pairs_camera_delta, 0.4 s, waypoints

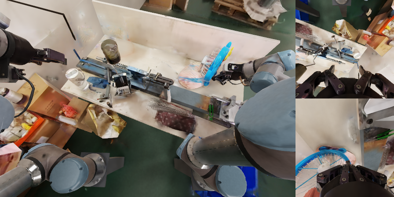R 402 -121 735, -41 7 91, -59 74 -33, 1. L -346 -134 447, 2 -5 100, -100 -1 2, 88. Camera 752, -1 -42 -91

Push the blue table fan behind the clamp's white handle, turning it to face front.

R: position x=-33 y=-11 z=+6 rotation rx=+0.1 ry=+3.1 rz=+6.6 grip=+1
